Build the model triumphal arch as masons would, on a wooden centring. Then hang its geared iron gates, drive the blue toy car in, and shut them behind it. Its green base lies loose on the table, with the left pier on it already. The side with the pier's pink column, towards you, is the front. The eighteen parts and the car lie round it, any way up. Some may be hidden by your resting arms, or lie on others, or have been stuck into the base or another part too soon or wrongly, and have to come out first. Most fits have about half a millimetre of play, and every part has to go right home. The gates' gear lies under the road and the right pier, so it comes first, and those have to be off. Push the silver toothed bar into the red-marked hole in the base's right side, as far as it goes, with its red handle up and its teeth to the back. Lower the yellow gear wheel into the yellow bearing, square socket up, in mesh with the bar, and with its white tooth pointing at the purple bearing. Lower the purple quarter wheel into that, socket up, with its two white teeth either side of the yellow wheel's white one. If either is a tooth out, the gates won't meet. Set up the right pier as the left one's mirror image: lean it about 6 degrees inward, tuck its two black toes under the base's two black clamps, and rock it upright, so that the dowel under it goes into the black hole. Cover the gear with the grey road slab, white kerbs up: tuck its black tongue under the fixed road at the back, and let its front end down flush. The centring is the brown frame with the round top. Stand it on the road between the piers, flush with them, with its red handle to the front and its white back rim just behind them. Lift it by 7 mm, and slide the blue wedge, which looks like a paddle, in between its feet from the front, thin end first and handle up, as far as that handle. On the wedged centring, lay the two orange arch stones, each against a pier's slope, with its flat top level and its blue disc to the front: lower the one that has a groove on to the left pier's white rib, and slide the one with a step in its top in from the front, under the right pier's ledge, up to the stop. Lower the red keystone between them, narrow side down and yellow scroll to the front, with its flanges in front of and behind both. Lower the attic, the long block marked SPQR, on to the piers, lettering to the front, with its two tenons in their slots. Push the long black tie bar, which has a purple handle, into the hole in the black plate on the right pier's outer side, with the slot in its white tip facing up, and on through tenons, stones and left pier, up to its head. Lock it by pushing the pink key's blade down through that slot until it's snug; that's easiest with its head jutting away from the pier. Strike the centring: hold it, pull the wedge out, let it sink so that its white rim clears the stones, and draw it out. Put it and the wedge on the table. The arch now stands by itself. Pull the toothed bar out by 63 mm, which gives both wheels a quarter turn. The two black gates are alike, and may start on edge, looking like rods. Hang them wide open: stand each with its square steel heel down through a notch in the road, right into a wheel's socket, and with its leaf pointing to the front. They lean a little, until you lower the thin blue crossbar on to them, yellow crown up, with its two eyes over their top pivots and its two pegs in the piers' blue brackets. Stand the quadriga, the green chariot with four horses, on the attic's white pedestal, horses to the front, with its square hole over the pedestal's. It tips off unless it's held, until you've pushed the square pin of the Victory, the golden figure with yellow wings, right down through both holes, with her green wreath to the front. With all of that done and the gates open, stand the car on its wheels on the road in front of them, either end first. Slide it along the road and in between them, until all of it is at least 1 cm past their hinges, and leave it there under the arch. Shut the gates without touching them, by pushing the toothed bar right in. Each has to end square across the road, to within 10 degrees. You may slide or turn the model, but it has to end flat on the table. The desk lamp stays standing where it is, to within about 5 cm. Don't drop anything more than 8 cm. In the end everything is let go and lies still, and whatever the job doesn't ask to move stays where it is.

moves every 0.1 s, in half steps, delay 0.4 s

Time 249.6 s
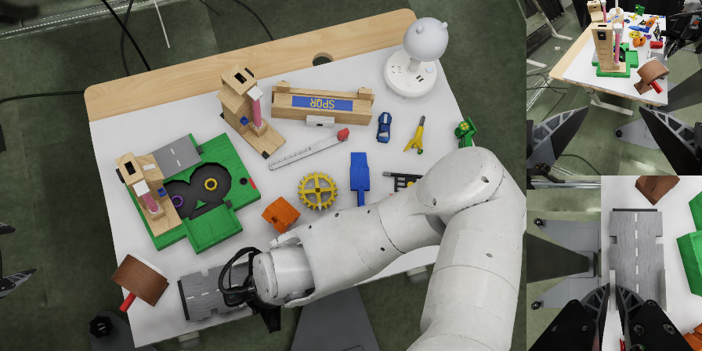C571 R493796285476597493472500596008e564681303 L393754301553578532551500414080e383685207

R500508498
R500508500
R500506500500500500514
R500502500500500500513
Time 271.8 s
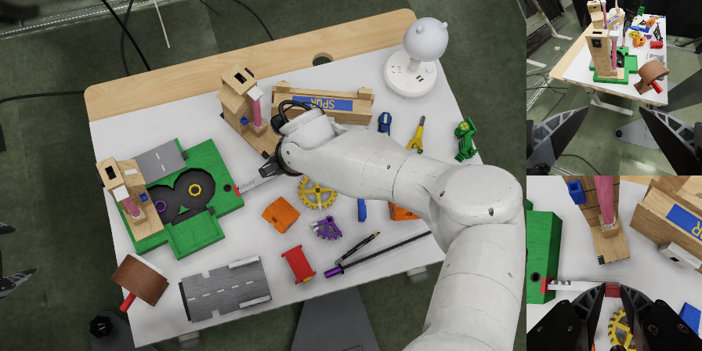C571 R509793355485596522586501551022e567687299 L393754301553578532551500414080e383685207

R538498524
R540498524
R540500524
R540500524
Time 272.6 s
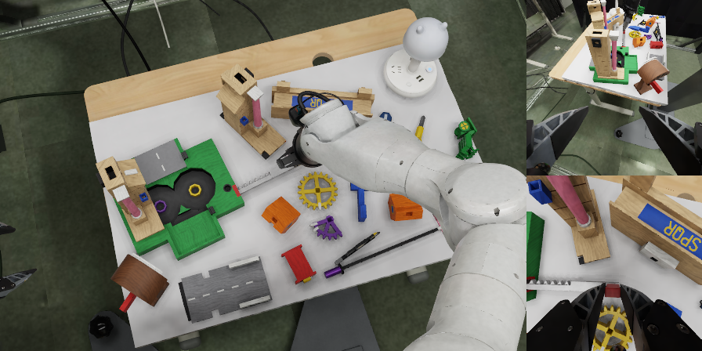C571 R518793360485596523586502551022e570685299 L393754301553578532551500414080e383685207

R540498524
R540498524
R530498519
R529498517
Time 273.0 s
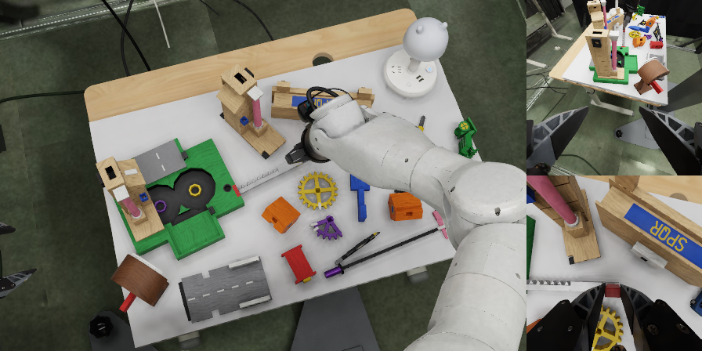C571 R522793362485596523586502551022e570684299 L393754301553578532551500414080e383685207

R529498517
R531498517
R527498515
R525498514
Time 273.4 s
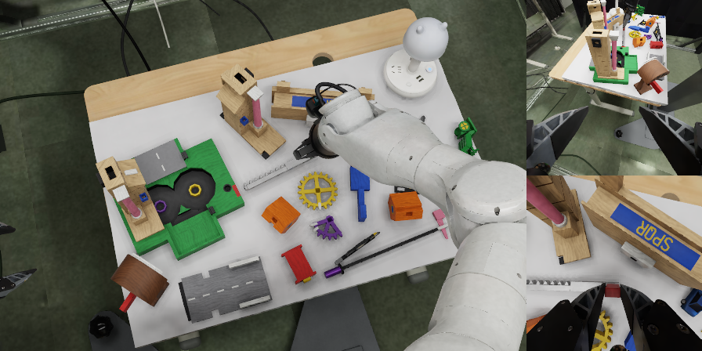C571 R526793364485596523586501550022e571684299 L393754301553578532551500414080e383685207

R527498515
R529498517
R529498517
R523498514
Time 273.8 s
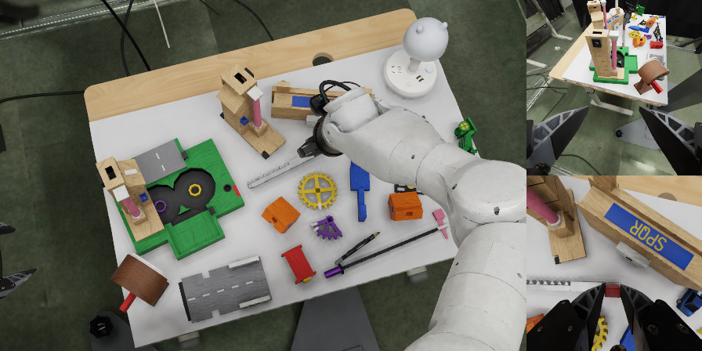C571 R528793365485596523586501550022e571683299 L393754301553578532551500414080e383685207

R519498512
R517498510
R517498510
R517498510
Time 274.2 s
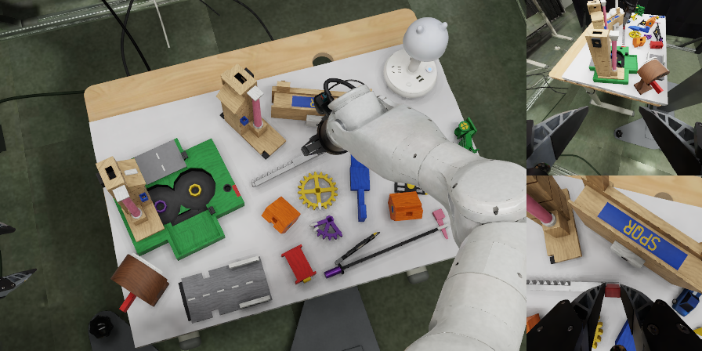C571 R529793366485596523586501550022e571683299 L393754301553578532551500414080e383685207

R515498509
R515498509
R513498509
R513498507
R511498507
R509500507
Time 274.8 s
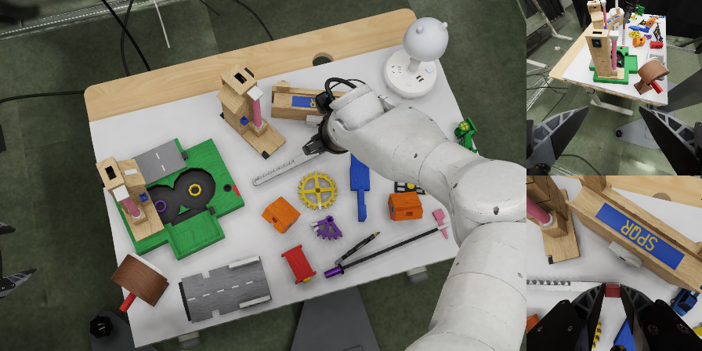C571 R530793367486596523586501550022e571683299 L393754301553578532551500414080e383685207

R509500507
R508500505
R506500505
R508500505
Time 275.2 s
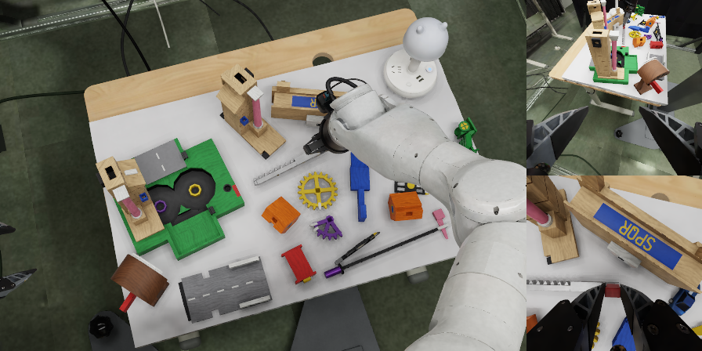C571 R531793367486596523587501550022e571683299 L393754301553578532551500414080e383685207

R508500505
R506500505
R506498505
R508498505
R508500505
R508500505
R508500505
R508498501
R507496495500504498490
R509494495
R510498499
R512500501
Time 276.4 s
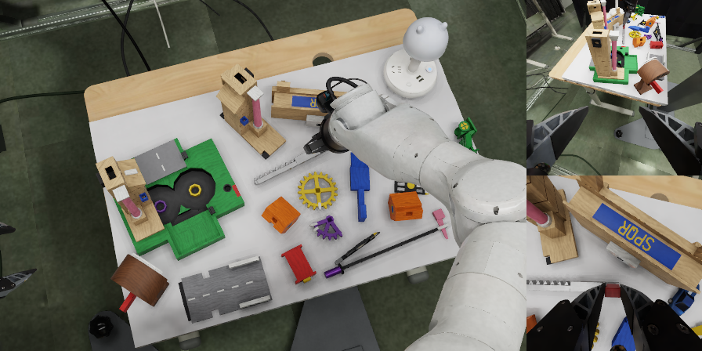C571 R531793367486596523587500550022e571683299 L393754301553578532551500414080e383685207

R510500503
R510500503
R510500505
R510500505
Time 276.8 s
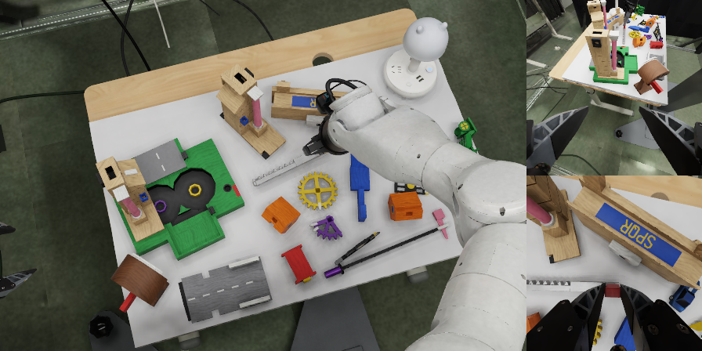C571 R530792366486596523587501549022e572683299 L393754301553578532551500414080e383685207

R510500505
R510500503
R508500503
R508500503
R506500503
R506500503
R506500503
R506500503
R504500502
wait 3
R498500498
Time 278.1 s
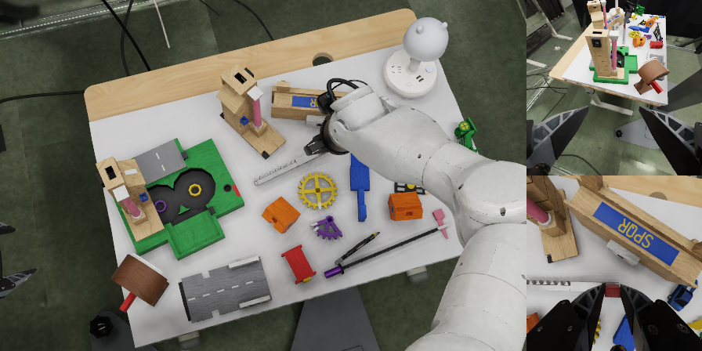C571 R531792366487596523587500549022e572683299 L393754301553578532551500414080e383685207

R492500495
R489500493
R487500493
R487500493
R485500493
R485500493
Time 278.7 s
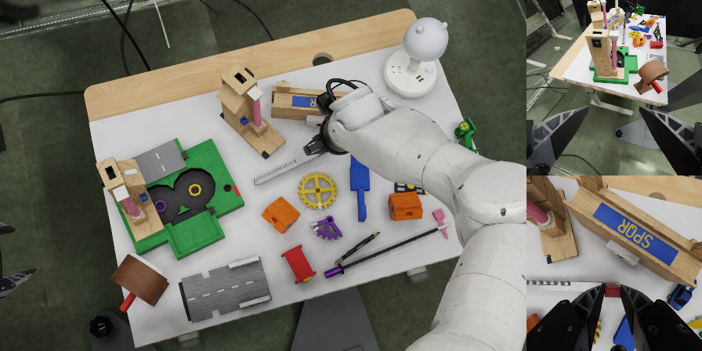C571 R531792366488596524588499548022e572683299 L393754301553578532551500414080e383685207

R485500493
R489502493
R492502495
R494500497
